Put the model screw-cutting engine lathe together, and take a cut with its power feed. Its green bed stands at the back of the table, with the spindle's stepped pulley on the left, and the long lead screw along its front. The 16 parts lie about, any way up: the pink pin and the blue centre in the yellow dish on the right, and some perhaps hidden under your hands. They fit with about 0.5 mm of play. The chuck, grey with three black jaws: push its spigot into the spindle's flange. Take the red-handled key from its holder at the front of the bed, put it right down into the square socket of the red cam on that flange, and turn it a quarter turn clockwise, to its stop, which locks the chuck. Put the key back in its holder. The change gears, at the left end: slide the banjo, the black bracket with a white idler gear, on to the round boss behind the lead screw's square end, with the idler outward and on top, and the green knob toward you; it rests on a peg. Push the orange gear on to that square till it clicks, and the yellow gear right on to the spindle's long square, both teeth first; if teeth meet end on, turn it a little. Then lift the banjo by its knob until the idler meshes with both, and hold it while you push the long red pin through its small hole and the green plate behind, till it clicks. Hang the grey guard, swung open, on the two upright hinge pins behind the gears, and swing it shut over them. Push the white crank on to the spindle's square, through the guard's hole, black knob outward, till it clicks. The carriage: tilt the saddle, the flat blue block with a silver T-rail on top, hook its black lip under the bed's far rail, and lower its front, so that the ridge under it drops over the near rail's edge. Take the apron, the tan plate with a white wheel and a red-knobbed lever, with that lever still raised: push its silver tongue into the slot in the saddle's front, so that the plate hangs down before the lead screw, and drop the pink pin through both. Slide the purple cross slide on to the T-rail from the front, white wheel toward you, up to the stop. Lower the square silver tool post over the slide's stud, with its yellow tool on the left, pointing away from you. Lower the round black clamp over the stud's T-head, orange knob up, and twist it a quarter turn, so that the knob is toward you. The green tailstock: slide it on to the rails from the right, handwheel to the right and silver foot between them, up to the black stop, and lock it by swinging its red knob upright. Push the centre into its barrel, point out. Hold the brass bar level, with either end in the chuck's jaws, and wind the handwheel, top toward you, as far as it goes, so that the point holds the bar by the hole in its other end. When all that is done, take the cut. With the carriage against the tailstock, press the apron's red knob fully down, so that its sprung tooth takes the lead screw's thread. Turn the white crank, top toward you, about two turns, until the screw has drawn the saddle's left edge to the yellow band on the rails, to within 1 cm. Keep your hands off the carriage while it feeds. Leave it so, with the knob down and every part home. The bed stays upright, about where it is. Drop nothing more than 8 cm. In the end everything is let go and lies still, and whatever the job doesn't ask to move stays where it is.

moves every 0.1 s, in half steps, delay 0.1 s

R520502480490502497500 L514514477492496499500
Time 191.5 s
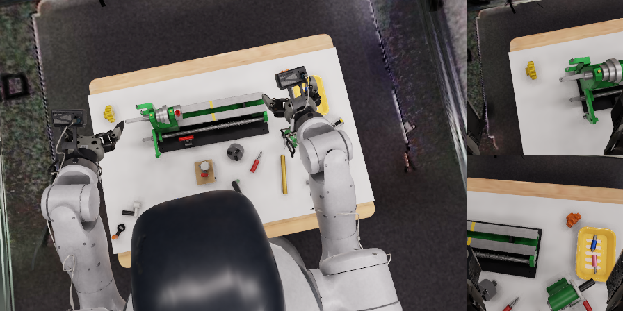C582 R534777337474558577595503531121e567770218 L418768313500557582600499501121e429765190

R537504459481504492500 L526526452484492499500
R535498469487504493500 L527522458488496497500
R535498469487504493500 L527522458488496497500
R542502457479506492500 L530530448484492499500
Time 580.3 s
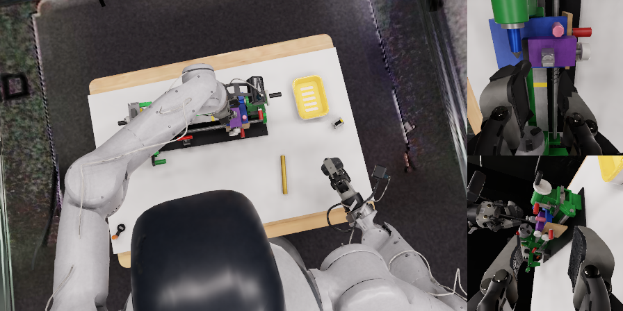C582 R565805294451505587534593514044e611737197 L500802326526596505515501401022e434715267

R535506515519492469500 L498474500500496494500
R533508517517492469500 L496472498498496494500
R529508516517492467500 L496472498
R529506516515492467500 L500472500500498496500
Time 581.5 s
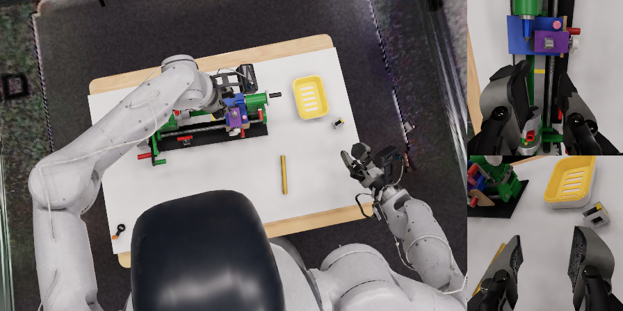C582 R581813303444525579581539545044e615734203 L497785327536593506522498402022e421709267

R509512511501494462500 L498468500499496492500e478504494
R509512513499494462500 L500470498499496492500
R505512510497494464500 L498470498499496492500
R505514510497496464500 L500466498499496492500
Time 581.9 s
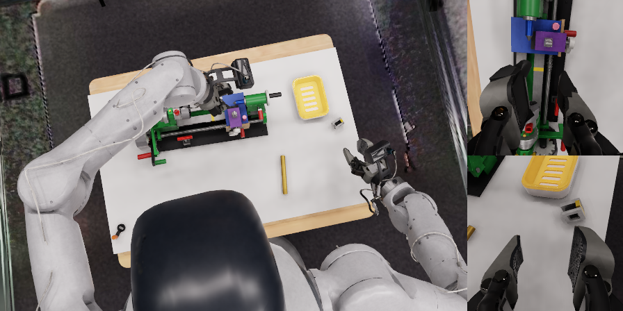C582 R584816306451541577587515548044e617730204 L496779327541591506524496403022e417709266

R501514510497496464500 L498466500498496494500
R501514510495496463500 L498468498500496494500
R501514512495498463500 L498468498501496492500
R501514512495498465500 L498468498499496492500
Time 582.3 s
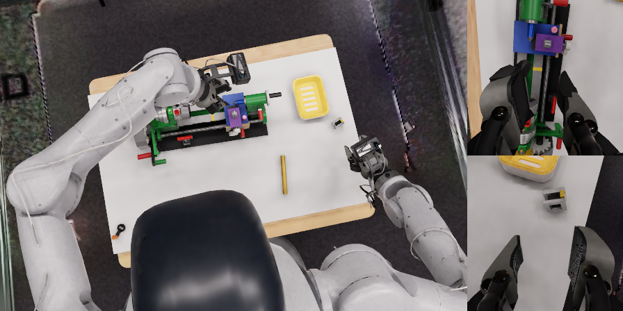C582 R587820308463556575587492549044e619727206 L496772327545589507527494404022e413707265

R497516512493498465500 L498466500498496494500
R495514512493498467500 L498468500498498494500
R489506509495498482500 L500480500
R489506509 L500488498500498498500
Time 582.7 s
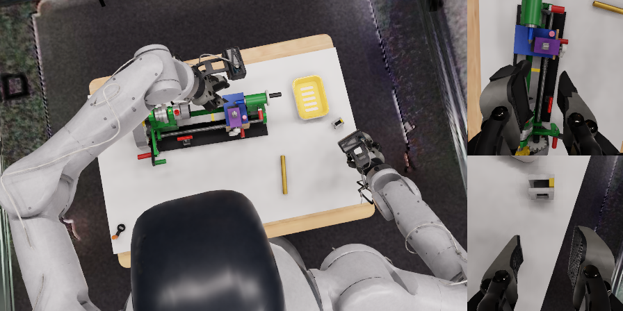C582 R589823310478567571583474550044e620726210 L495766327549587508529492405022e410706264

R491510511 L500488496
R495510512 L500488498500500498500
R495510510 L500490498500498496500
R495512508 L500490498
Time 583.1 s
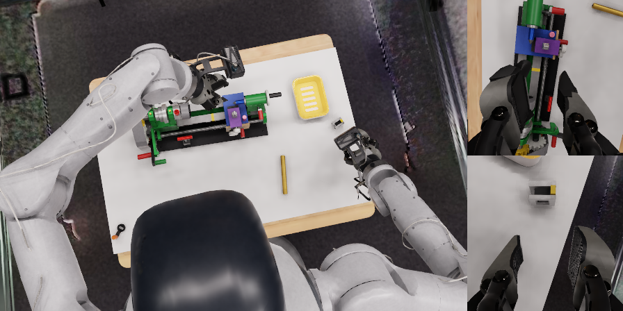C582 R587825313479567571582473550044e620728212 L495764327550586509530492405022e409705264

R493512507 L502490498
R494508505 L502492498
R496504502 L502496498
R498504500
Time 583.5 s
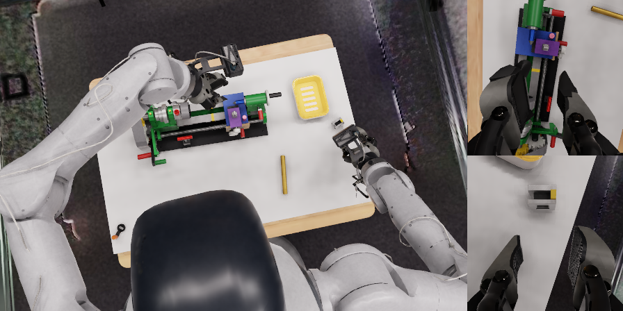C582 R587826314479567571582473550044e619730213 L495762327551586509531492405022e409705264

R498504498
R498502498
R496502498
R496502498
R496502498
R496502496
R496502496
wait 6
R498504504
R495508510
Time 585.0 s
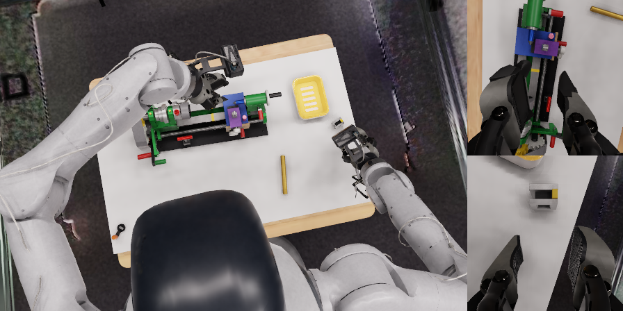C582 R586827314479567571582473551044e619731213 L495762327551586509531492405022e409704264

R497510514
R499508512
R499508512
R497508512
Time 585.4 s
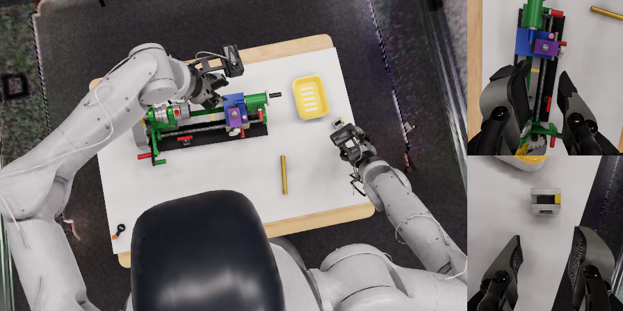C582 R585828316478567571582473551044e618733214 L495762327551586509531492405022e409704264

R497508512
R497508512500502500500
R497508512
R497508512
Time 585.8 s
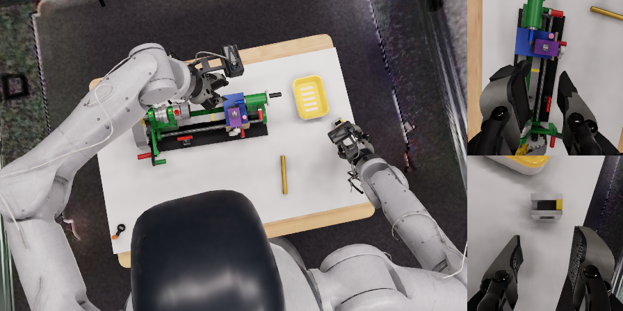C582 R584830318479567571582473550044e616736215 L495762327551586509531492405022e409704264

R497510512
R497510512
R497508512
R499508512
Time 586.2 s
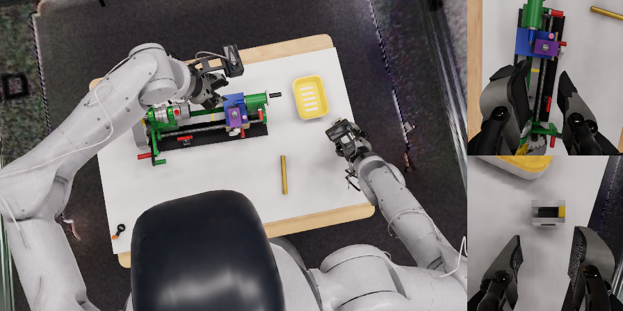C582 R583832320479567571582473550044e615738216 L495762327551586509531492405022e409704264

R499510514498502500500
R499508510
R497506512
R499508510
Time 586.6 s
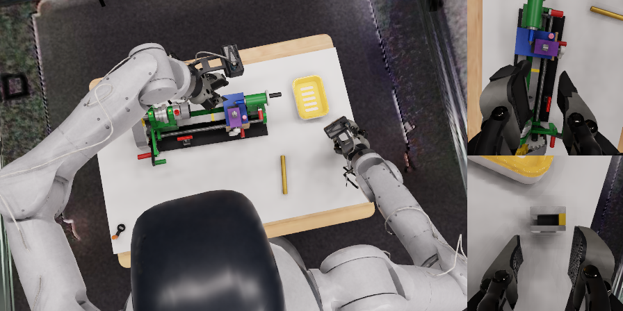C582 R583834321479568571583473550044e613741217 L495762327551586509531492405022e409704264

R499508512
R499508512
R499508510
R499508510
